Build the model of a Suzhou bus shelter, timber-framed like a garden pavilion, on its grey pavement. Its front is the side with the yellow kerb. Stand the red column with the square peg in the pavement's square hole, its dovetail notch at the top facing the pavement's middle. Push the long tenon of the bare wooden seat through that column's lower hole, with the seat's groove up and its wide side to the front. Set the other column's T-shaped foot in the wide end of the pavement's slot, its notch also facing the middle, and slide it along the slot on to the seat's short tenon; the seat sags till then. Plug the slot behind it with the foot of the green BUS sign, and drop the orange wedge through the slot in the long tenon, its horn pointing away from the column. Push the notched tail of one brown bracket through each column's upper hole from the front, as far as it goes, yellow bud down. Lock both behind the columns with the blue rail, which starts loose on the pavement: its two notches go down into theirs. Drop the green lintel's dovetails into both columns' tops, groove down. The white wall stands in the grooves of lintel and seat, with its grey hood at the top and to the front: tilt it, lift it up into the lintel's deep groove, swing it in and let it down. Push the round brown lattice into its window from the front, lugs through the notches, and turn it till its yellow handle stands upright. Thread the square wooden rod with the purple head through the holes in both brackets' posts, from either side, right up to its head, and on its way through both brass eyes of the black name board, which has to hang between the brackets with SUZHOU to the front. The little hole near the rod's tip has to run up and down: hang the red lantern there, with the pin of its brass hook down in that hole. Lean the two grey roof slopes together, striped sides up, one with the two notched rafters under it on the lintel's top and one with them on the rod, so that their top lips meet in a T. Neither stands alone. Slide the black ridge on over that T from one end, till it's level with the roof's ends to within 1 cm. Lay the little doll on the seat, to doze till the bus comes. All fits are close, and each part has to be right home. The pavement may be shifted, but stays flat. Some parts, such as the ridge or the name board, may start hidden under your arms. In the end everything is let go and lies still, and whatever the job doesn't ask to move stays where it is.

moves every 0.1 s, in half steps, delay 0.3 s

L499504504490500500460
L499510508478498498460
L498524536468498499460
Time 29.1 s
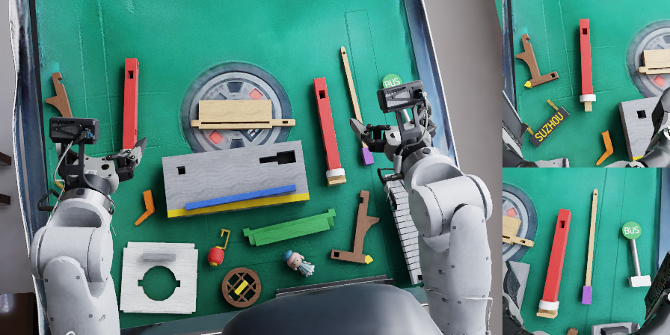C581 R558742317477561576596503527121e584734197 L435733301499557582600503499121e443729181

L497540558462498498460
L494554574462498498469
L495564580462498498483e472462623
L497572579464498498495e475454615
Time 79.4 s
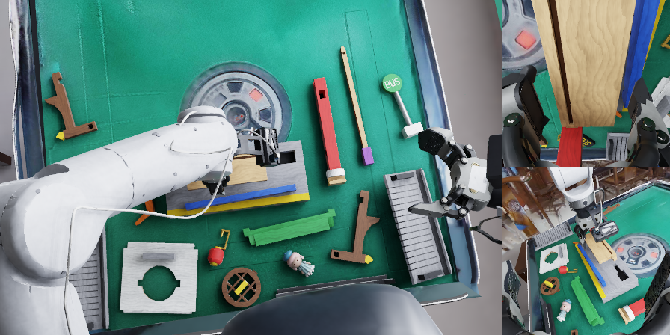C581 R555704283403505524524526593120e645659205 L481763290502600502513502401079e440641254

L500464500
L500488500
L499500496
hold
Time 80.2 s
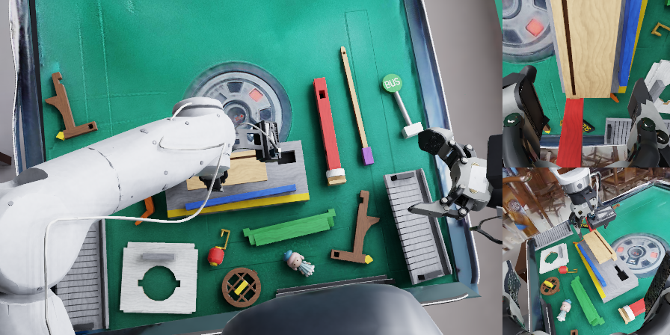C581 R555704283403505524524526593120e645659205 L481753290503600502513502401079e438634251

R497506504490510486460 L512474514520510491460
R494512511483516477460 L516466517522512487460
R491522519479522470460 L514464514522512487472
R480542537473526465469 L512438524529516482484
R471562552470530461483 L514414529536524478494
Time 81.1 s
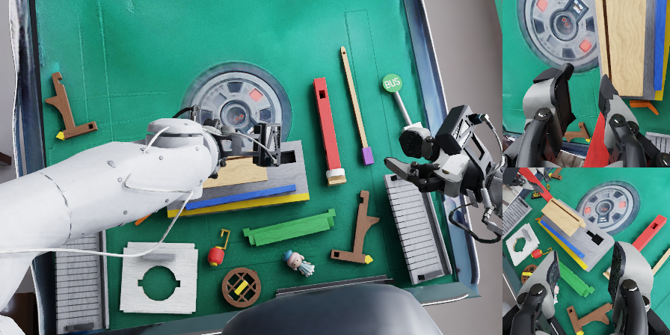C581 R552723296427554542565534568047e644664211 L485730299529589535493538408021e422623237

R453578565478520474500 L478380511532524479500
R451578565478520474500 L473380506532524479500
R455584562478522474500 L463382502533524481500
R454586559476520474500e401572595 L460384498533522483500
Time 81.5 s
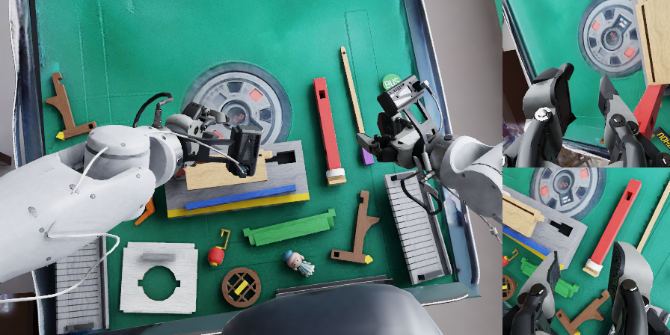C581 R547739308447573543581528552047e637678228 L483709301547575546484559421021e407620223

R461586554476522472500e394558590 L452386494533522485500
R461582550476524474500 L447388489533522485500
R470574538478520474500 L435394487535520485500
R476564533482518475500 L428398484536518488500
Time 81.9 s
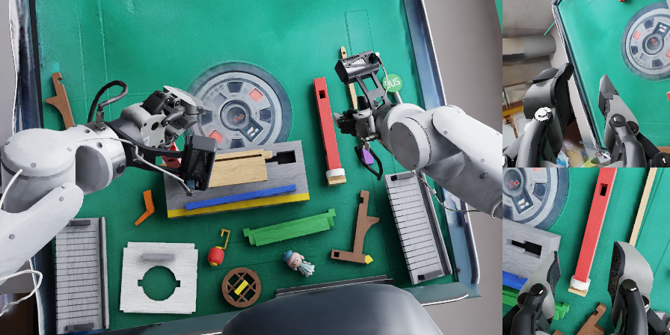C581 R542757320472589536593517532047e620691247 L475685300565557551479578441021e394624205

R484546522485514481500 L416412478538516490500
R488534514488512486500 L409420475542516491500
R494514509495506491500 L409454475538512490500
R495502503 L411478475534510493500
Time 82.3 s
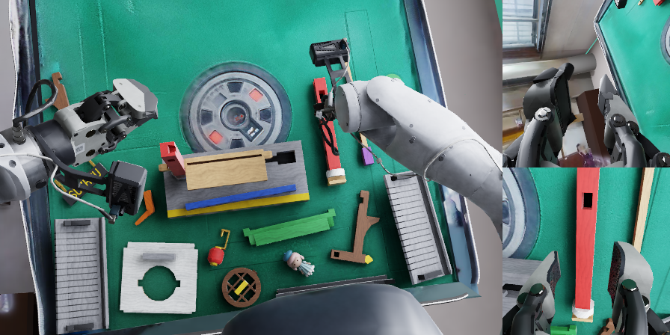C581 R538772326492597524598504517047e603695259 L462665295577538552477591467021e386638190

Re497510495 L421510475527506494500
Re497510495 L427528478525502494500
R496500497 L439554478521500495500
L444574483517500497500
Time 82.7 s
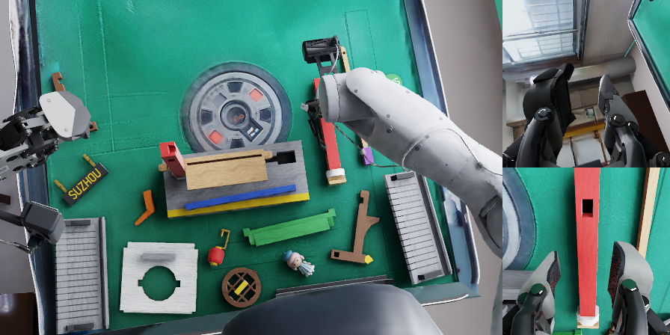C581 R538773327497597523599499515047e597695261 L445661290583522552479597492021e382658179

L458598483511500496500
L468616487507498495500
L484626487
L494628489499498496500
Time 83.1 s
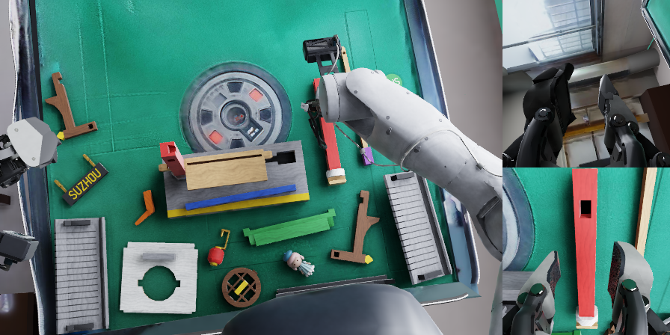C581 R538773327497597522599500515047e597696261 L433677285584512554481598508021e385675173

L504628490
L510628491497500495500e515546507
L519622495e520560513
L527618498497502493500
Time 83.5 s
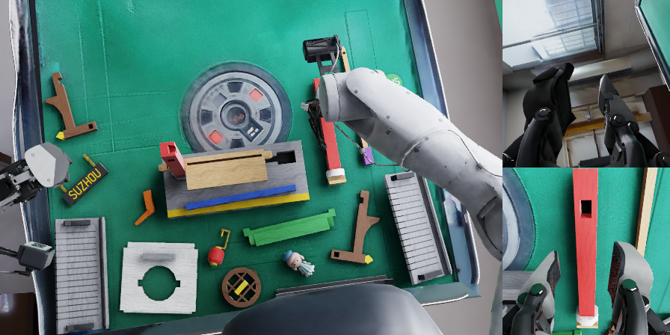C581 R538773327497597522599500515047e597696261 L433699283584509554483598510021e387682171

L533614499497502493500
L538614500497504495500
L545612499495504495500
L549608500495504493500
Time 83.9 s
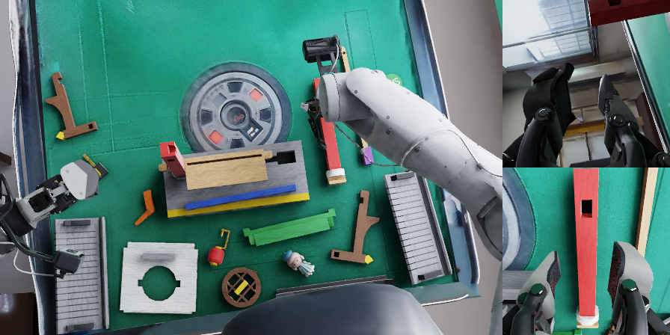C581 R538773327497597522599500515047e597696261 L438723282584508553486599509021e392694173

L557606499495508493500
Re497510495 L561604500493508493500
Re497510495 L559588499493510493500
L558576495493510495500
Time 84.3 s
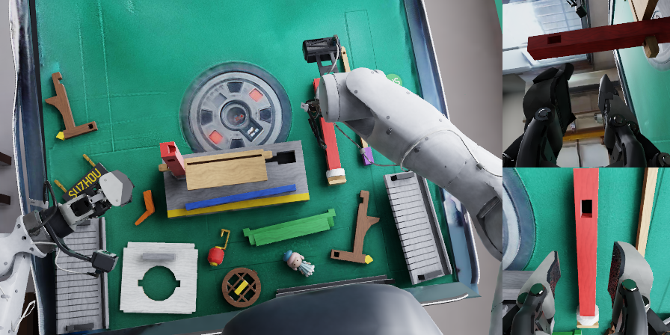C581 R538773327497597522599500515047e597697261 L448746282587506549489599506021e401707179

L547548496493512495500
L540530490491514492500
L519512497495508495500
L504506499
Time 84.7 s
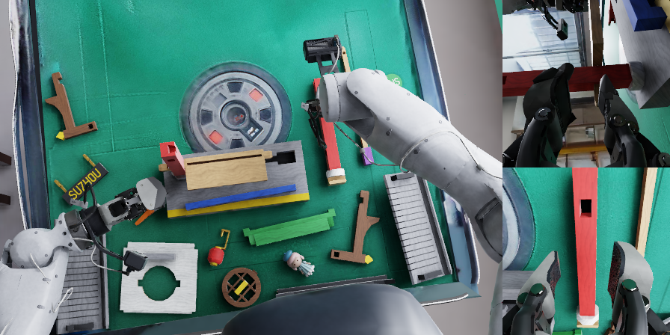C581 R538773327497597522599500514047e597698260 L460761280591505541494600502021e409715187

hold
hold
hold
hold
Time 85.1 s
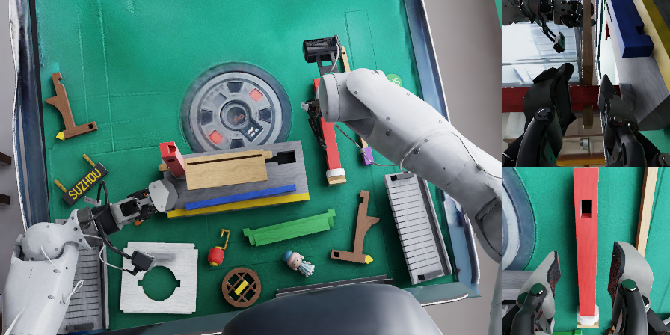C581 R538773327497597522599500515047e597698260 L462763280592504538496600500021e411717190

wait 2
L521502509
L536502516502498500500
L534498514
L529498509
L527500510
L525498510
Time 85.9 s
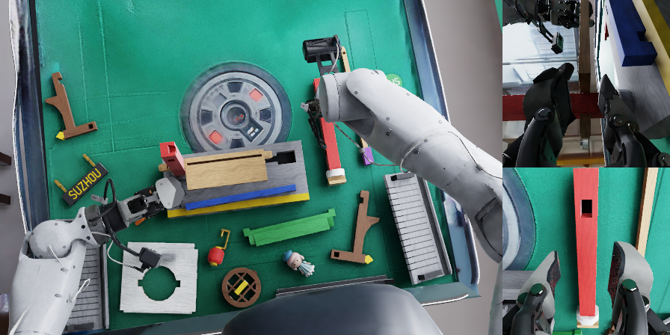C581 R538773327497597522599500515047e597698260 L467763282592504539496600500021e413718191

L515498507
L513500506
L515500507
L515500507
